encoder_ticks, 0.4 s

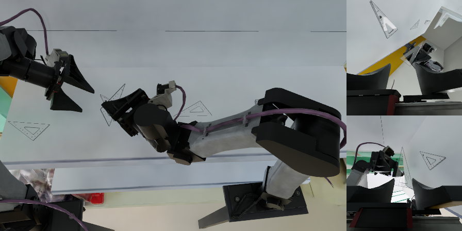R joints 65 101 43 40 29 87, 249 102 125, 79 55 -27, -10 -33 -94, 54. L joints 2 109 78 -68 53 -8, 287 180 130, -7 -80 -59, 29 -59 75, 74. Camera -82 3 713, 45 -9 -89, -10 -99 5
2787,3200,2537,2503,2374,3038,54,2069,3285,2930,1270,2652,1954,74

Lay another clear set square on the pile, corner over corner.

2751,3237,2744,2142,2277,2696,50,2159,3160,2806,1377,2246,1682,74
